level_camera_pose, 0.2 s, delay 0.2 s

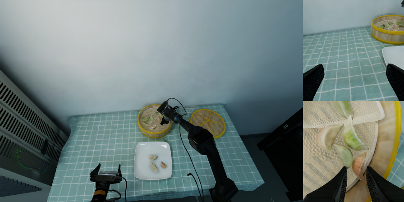R 99 897 598, 8 92 38, 71 -32 63, 30. L -245 801 237, 1 34 94, 100 9 -4, 99. Camera 953, -2 75 66, 100 3 0
R525724399508592538571468563030 L439700309501534594600509496099

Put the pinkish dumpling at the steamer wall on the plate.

R525727401509592539570466563029
